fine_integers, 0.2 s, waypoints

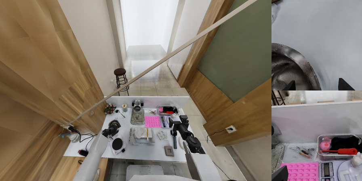R 447 -241 358, 92 2 -38, 1 -100 -3, 89. L 478 314 55, 49 -30 -82, -79 -55 -28, 47. Base. Camera 160 58 978, 71 3 -70, 0 -100 -4
44738,-24061,35753,-25854,207,-17324,8902,47847,31426,5491,25856,-14880,9477,4699,0,0,0

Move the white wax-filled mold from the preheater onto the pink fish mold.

44738,-24048,35709,-25848,196,-17328,8902,45831,32854,11243,25709,-15065,9438,4816,-4,0,-6
